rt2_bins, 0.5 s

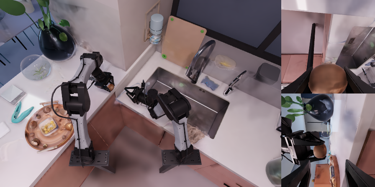R 370 48 102, 50 86 -8, 0 -9 -100, 54. L 390 152 114, -13 -40 -91, 89 -45 8, 46. Camera -135 -20 968, 49 -1 -87, -1 -100 1

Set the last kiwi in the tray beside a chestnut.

0 117 79 132 80 152 121 113 111 183 130 137 122 111 254
